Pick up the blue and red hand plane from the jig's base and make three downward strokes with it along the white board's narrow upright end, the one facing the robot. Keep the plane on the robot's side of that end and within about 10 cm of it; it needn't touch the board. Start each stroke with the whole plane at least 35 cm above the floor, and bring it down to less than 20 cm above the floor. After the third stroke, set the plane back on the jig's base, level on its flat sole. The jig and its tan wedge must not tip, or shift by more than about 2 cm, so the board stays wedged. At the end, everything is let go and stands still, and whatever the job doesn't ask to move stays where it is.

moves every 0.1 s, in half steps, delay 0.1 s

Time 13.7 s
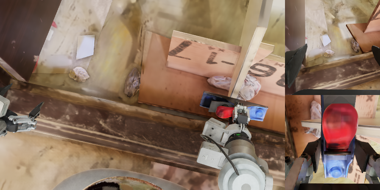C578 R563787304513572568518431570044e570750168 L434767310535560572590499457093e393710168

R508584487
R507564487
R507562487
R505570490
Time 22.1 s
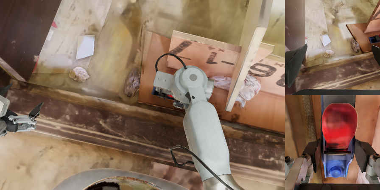C578 R531849326500599513527487595044e554758233 L434767310535560572590499457093e393710168

R498544515480498502490
R499544503486500502490
R498540494
R499532490
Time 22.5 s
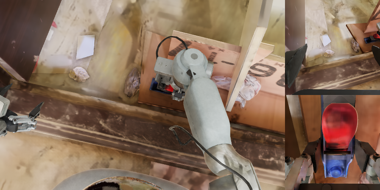C578 R530856331497600504528497596044e555752248 L434767310535560572590499457093e393710168

R497522490
R497508497500498500518
R495502497500498500518
R495500497498500501515
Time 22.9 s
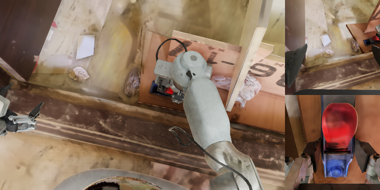C578 R530860330497600504527497596049e555751250 L434767310535560572590499457093e393710168

R497504490498500501506
R496506489
R495506489
R497506490
